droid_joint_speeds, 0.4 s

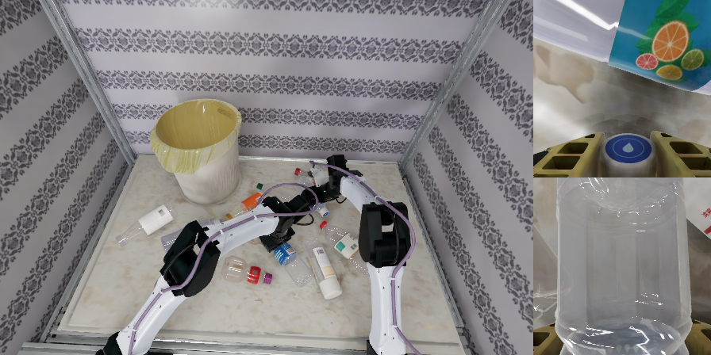R joints 4 138 109 -38 -20 -14, 540 -186 24, 33 38 -86, 46 -87 -20, 60. L joints -47 139 118 -62 -9 -85, 356 -48 27, 21 4 -98, 59 -80 9, 29. Camera -65 -26 848, 65 1 -76, 3 -100 1

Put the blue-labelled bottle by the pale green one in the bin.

[-0.04, -0.11, 0.11, -0.22, -0.03, -0.04, 0.80, 0.14, -0.40, 0.25, -0.25, -0.22, 0.47, 0.97]
